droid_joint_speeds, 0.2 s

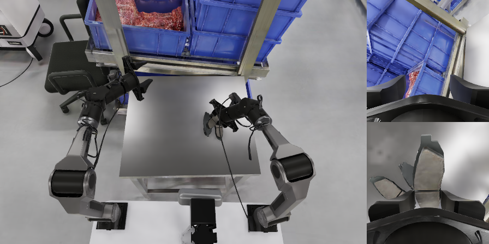R joints 15 105 -77 29 51 40, 384 -114 108, 25 43 -87, 57 66 49, 38. L joints -1 94 -78 -79 39 -31, 456 166 314, 74 -63 -23, -46 -23 -86, 64. Camera -81 36 948, 47 -1 -88, 1 -100 2

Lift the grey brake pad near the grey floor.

[-0.03, 0.02, -0.05, 0.73, -0.01, -0.10, 1.00, -0.17, -0.03, 0.11, 0.09, 0.12, -0.05, 0.16]
